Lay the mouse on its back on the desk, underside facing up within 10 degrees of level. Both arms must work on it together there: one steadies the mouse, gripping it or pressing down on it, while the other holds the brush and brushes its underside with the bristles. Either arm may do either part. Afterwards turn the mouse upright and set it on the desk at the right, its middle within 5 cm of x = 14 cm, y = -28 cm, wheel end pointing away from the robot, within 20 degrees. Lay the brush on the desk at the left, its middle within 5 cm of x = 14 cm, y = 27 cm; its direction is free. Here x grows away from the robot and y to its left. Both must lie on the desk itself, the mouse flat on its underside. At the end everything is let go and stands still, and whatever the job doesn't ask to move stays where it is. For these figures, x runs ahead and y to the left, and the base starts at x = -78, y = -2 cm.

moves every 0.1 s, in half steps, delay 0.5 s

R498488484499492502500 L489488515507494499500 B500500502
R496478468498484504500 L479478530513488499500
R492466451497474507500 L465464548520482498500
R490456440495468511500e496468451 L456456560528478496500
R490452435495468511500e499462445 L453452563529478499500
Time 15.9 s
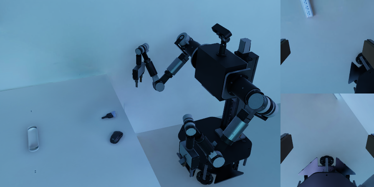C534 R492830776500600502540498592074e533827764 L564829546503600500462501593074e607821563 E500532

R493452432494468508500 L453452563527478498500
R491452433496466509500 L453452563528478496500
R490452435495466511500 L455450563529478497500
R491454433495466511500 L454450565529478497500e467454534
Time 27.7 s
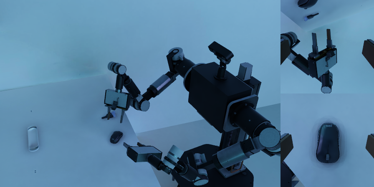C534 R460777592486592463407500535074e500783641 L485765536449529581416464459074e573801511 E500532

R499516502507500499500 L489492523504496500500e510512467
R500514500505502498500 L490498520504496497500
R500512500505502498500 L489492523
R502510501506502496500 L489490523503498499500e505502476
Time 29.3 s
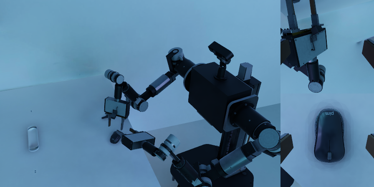C534 R460789593490597477408500539074e497786645 L475759554441520578420471447074e577806500 E500532

R500504500e491500509 L496498509e506496461
hold
R500500500 L498496504503498499500
R500502500 L497496505e504498482
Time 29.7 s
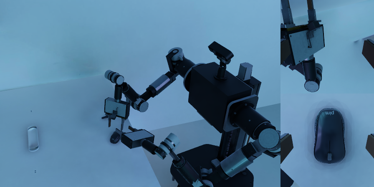C534 R460790593490597477408500539074e498787646 L474758556439518577422473444074e578806495 E500532

R500504500 L498498508e504494473
R500504500 L498500504
R500504500 L497498505
R500504500 L497496505
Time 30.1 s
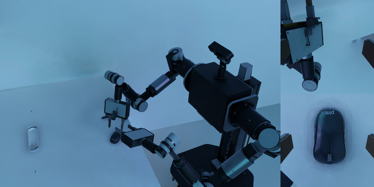C534 R460791593490597477408500539074e497787647 L473758558437516576423474442074e579805492 E500532

L499498502e502494481
L499498502e502492479
L496500503
L497498505
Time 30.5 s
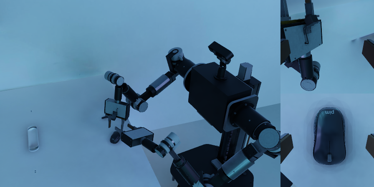C534 R460792593490597477408500539074e497788647 L473758559437516576423475441074e579805489 E500532

Re492498507 L498498504
Re489498508
L499496502
L498496504e500494487
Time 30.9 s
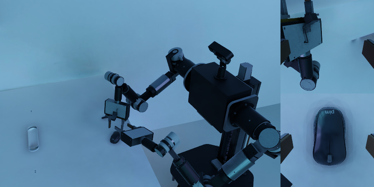C534 R460792593490597477408500539074e497788647 L472757560437516576423475441074e579804487 E500532

L497498505e500494487
L496500503
L498498504
L498496504
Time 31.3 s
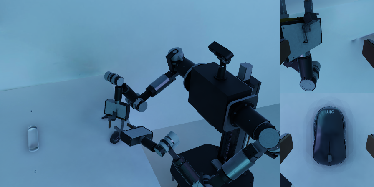C534 R460793593490597477408500539074e496788648 L472757560437516576423475441074e579803487 E500532

hold
hold
hold
hold
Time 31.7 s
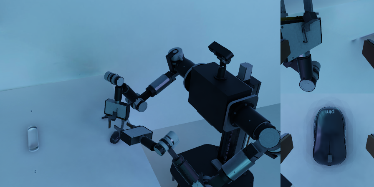C534 R460793593490597477408500539074e496788648 L471757561437516576423475441074e578802486 E500532

R502508505
R505514509
R505518512
R506520514
R506520516
R505520513
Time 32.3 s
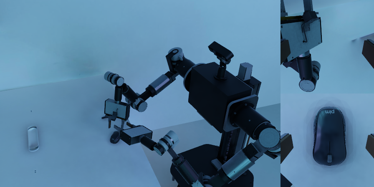C534 R460793593490597477408500539074e496789648 L471757561437516576423475441074e578802486 E500532

R504522511
R504522511
R505522509
R503524508
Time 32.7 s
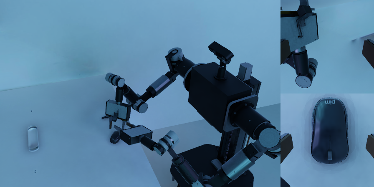C534 R461797595490597477408500539074e497793650 L471757561437516576423475441074e578802486 E500532

R502522505
R501522503
R500518500
R500516500
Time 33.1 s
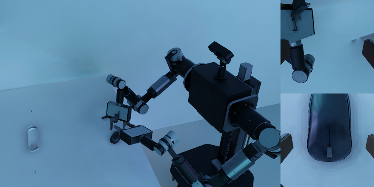C534 R462801598490597477408500539074e499797653 L471757561437516576423475441074e578802486 E500532

R502514501
R502514501
R500508500502500501495
R500502500503500499495
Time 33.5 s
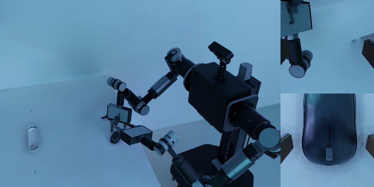C534 R462806599490597477408500539074e500801654 L471757561437516576423475441074e578802486 E500532

R500498500501500498489
R500498500500500500489
R500500500500500500489
R500500500500500500489
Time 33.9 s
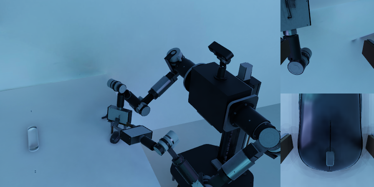C534 R462809599490597478408500539073e501803655 L471757561437516576423475441074e578802486 E500532

R500498500500500500489
R500498500500500500495
R500500500500500500495
R500484500500500500495
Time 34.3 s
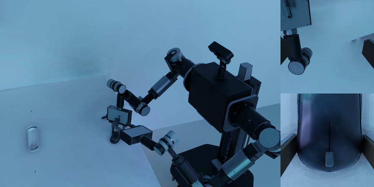C534 R462809599491597478408500539059e501802655 L471757561437516576423475441074e578802486 E500532

R500468500500500500505
R497456492493492501500
R495452487488482503500
R493454483482476505500
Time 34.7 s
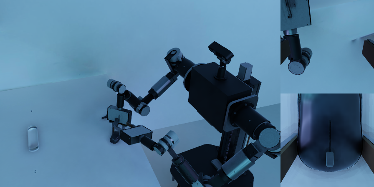C534 R462809599490597478408500539057e501802655 L471757561437516576423475441074e578802486 E500532

R492458480479472506500
R494462481480472504500
R493464479480472504500
R493464479480470504500
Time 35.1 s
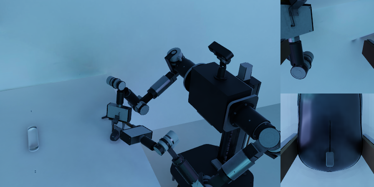C534 R462802598491596475406501535057e499799654 L471757561437516576423475441074e578802486 E500532

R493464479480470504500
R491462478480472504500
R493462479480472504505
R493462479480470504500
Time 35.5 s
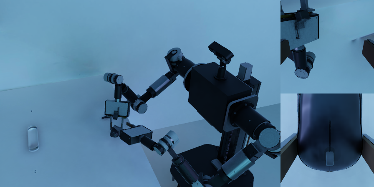C534 R461794593495591459401501514057e496796654 L471757561437516576423475441074e578802486 E500532

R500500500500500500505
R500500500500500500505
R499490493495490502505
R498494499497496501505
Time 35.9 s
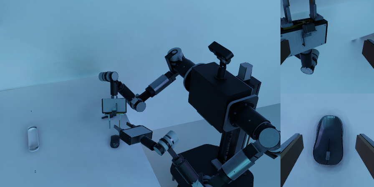C534 R460786588503584446400498491052e494794655 L471757561437516576423475441074e578802486 E500532

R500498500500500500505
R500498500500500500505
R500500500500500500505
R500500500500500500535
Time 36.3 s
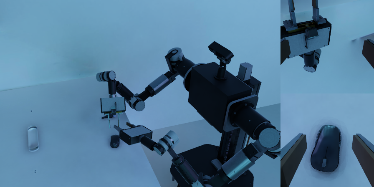C534 R459783586507581442401496483045e493792655 L471757561437516576423475441074e578802486 E500532

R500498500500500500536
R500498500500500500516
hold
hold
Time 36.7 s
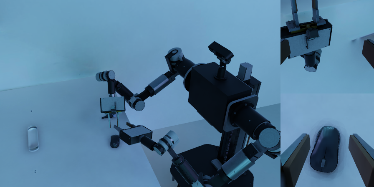C534 R459783586507581442402496483038e492792655 L471757561437516576423475441074e578802486 E500532

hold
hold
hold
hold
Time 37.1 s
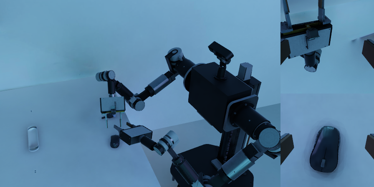C534 R459783586507581442402496483073e492792655 L471757561437516576423475441074e578802486 E500532

hold
R501510503507504499500
R500518504512508499500
R500522504513508500500
R502524505513506500500
R502524505513508500500
R502524505513508500500
R502522505515508501500
R502522505515508501500
R503524504513506500500
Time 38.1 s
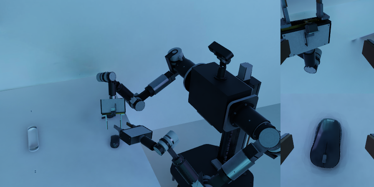C534 R459787587505586448401498487073e492792655 L471757561437516576423475441074e578802486 E500532

R502524505514508498500
R502524505514508498500
R503522504513506500500
R501512503508504502500
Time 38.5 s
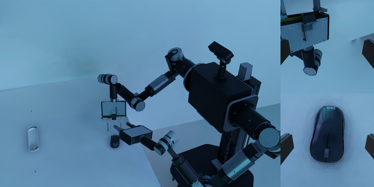C534 R459792589502591458400499493073e493792655 L471757561437516576423475441074e578802486 E500532

R501510503506504501500
R501516503509506500500
R502516501509506500500
R502514501505502498500
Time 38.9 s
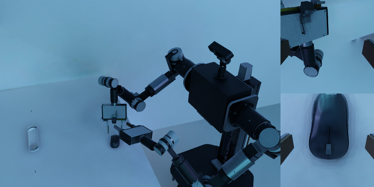C534 R460798590501595468400500499073e493792654 L471757561437516576423475441074e578802486 E500532

R500512500
R500512500
R500510500502502501500
R499510502
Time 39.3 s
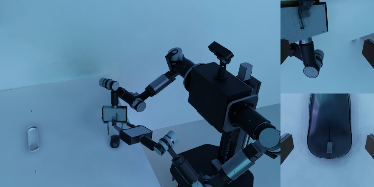C534 R460801590499596473400500503073e494792653 L471757561437516576423475441074e578802486 E500532

R500510500
R502508501
R502508501
R500508500
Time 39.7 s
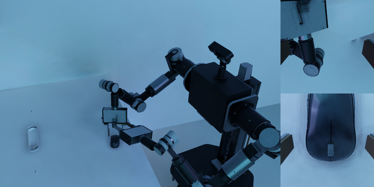C534 R460803590499597475400500503073e495793653 L471757561437516576423475441074e578802486 E500532

R500504500
R500504500
R500504500
R500504500
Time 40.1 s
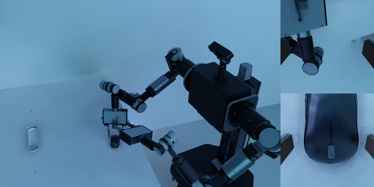C534 R460805590499597476400500504073e495794654 L471757561437516576423475441074e578802486 E500532

R499504502
R499506502
R500506500e509504495
Re510502494
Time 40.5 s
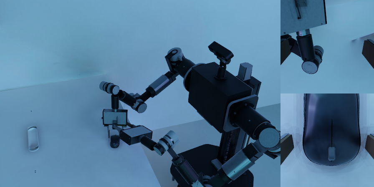C534 R460806590499597476400500504073e496795654 L471757561437516576423475441074e578802486 E500532

R503502499
R500504500
R500504500
R500504500
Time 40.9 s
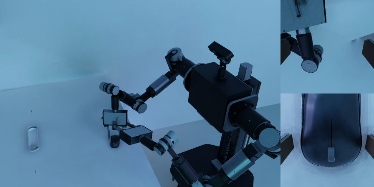C534 R460808591499597476400500504073e496796654 L471757561437516576423475441074e578802486 E500532

R500504500
hold
R500502500500498500495
R500502500500498500495
